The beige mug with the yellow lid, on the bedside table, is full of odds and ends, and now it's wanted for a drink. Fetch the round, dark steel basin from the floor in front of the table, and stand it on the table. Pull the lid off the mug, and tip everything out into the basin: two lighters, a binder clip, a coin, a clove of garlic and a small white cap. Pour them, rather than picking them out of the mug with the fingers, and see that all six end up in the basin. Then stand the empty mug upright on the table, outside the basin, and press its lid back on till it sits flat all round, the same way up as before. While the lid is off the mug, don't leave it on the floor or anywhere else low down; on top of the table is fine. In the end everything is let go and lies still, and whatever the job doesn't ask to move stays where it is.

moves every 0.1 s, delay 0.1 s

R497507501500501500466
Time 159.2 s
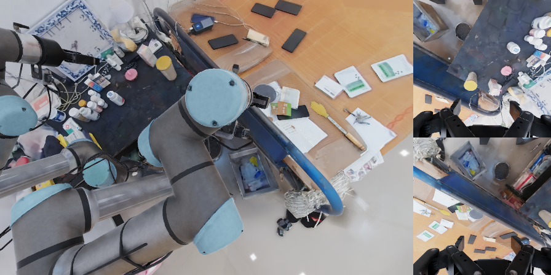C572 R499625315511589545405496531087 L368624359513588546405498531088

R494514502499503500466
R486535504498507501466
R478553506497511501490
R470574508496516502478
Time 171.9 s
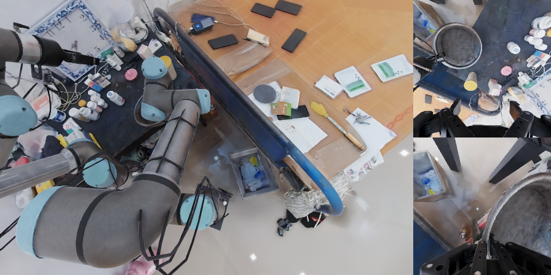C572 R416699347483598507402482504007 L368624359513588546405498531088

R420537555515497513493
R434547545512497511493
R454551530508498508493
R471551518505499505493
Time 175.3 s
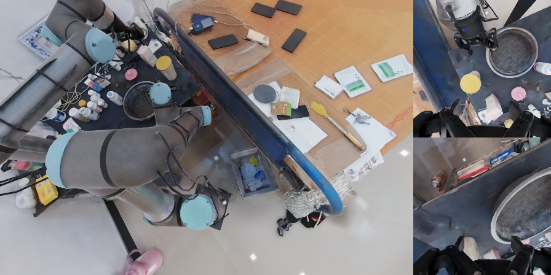C572 R399707372465579551407475474087 L389654393500599517403504477088

R534463543546487496500 L529591547486477499500
R530467534537489497500 L519578531491485499500
R525472527528492498500 L511564519495491500500
R517481518518495498500 L505543510497495500500
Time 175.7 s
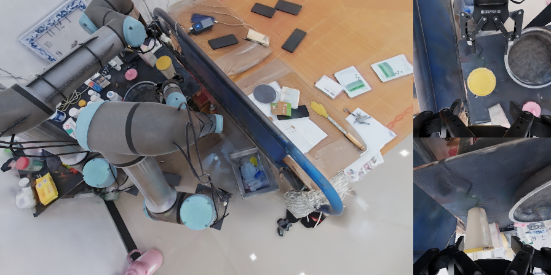C572 R407698385458552575411493455087 L398677408500600502411500454088

R511488511511497499500 L502527504
R506494506506498499500 L500515501
R503497503 L500508500
R502499501 L500504500
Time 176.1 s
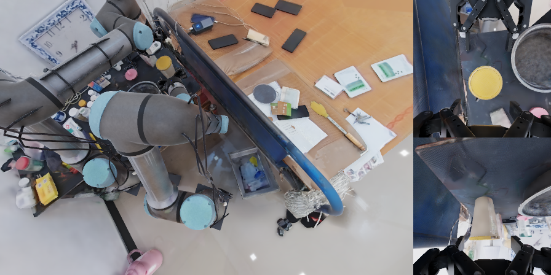C572 R410694388456543579413500451087 L399685409500600500413500452088

L500503500
L500502500
hold
hold
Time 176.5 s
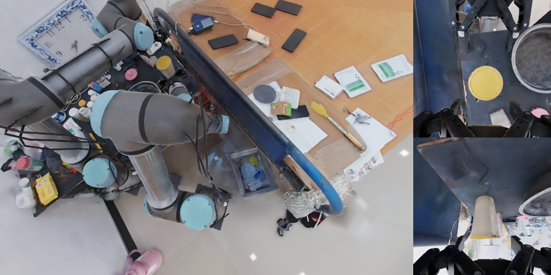C572 R411694388456542579413500451087 L399686409500600500413499451088

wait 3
R497504505 L499501500
R495508509 L499502500
R490516519 L499506500
R485523527 L499510500
R483525532 L499515500
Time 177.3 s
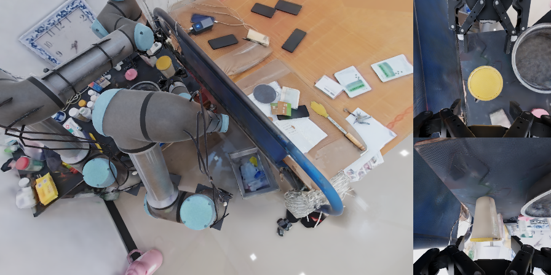C572 R410696390456542579413500451087 L399686409500600500413499451088

R481526534 L499520500
R481523533 L499520500
R482520532 L499520500
R484516528 L499516500
